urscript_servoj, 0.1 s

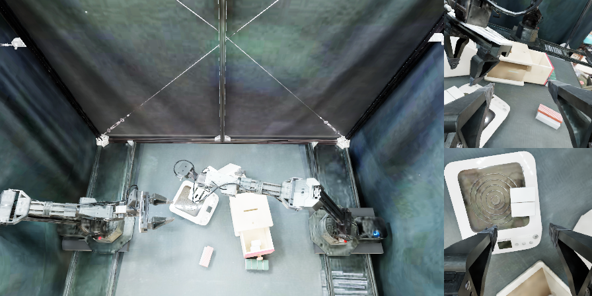R joints -13 35 -29 -6 68 21, 141 88 122, 16 23 -96, 85 -52 1, 59. L joints 6 -47 80 -1 -25 -16, 29 184 211, 9 -99 -14, -94 -13 31, 62. Camera -234 -5 1252, 45 0 -89, 1 -100 0
servoj([-0.2225, 0.6157, -0.5002, -0.1061, 1.1815, 0.3702]) # right
rq_move(13) # right
servoj([0.0967, -0.8219, 1.3967, -0.0165, -0.4409, -0.2878]) # left
rq_move(2) # left

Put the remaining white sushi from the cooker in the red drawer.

servoj([-0.2412, 0.6515, -0.5312, -0.0998, 1.1251, 0.3189]) # right
rq_move(10) # right
